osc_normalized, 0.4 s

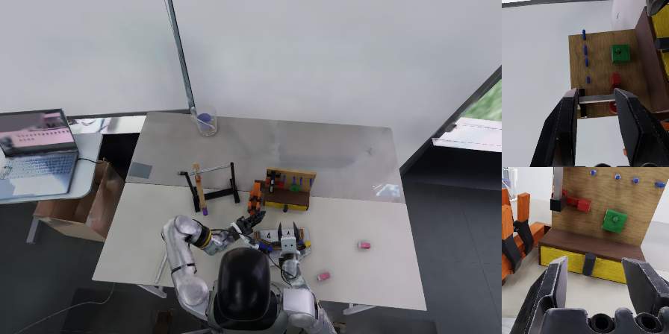R 281 -134 103, 99 5 -9, 6 -98 16, 41. L 298 -44 152, 60 -80 -2, 5 7 -100, 26. Camera -90 -17 1136, 51 2 -86, 4 -100 0

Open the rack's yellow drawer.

[0.147, 0.015, -0.080, 0.146, 0.330, -0.147, 0.02, 0.000, 0.000, 0.000, 0.000, 0.000, 0.000, 0.33]
